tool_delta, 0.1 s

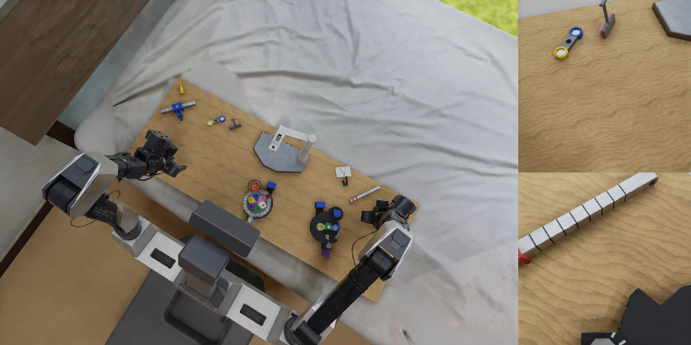R 443 1187 106, 2 97 23, 99 1 -12, 18. L -286 1032 285, 30 91 30, 73 -1 -69, 71. Camera 1229, 0 97 23, 100 0 0

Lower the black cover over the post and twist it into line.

R508494471500502497482 L500500500500500500500
